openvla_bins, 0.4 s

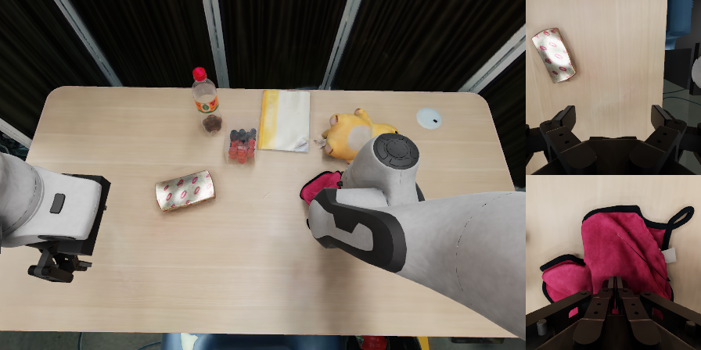R 205 72 765, 0 34 94, 5 94 -34, 1. L -276 97 479, -3 38 92, -5 92 -38, 85. Camera 788, 1 -37 -93

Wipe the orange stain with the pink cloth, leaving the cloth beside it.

162 145 121 128 129 128 0 128 128 128 128 128 128 255
